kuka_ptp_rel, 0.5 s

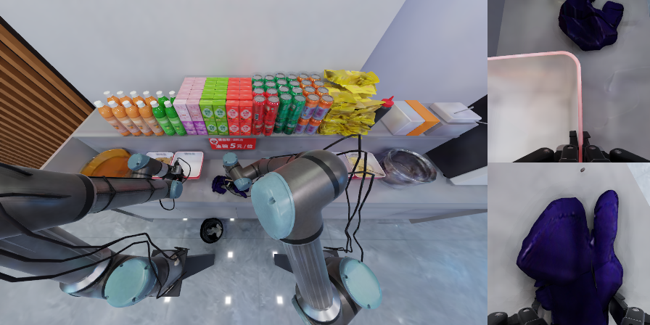R joints 120 -48 103 -145 -90 -30, 460 74 7, -1 1 -100, -87 49 1, 72. L joints 85 -72 137 -169 -104 -95, 463 379 102, 21 -25 -94, -98 0 -22, 6. Camera 82 4 877, 54 0 -84, 0 -100 0

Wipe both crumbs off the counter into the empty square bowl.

R: PTP_REL {A1 -3.20, A2 2.63, A3 -5.73, A4 2.80, A5 -0.05, A6 -39.45}
R: GRIP(62.9)
L: PTP_REL {A1 -17.39, A2 -8.09, A3 13.05, A4 -7.88, A5 5.03, A6 -16.92}
L: GRIP(0.2)
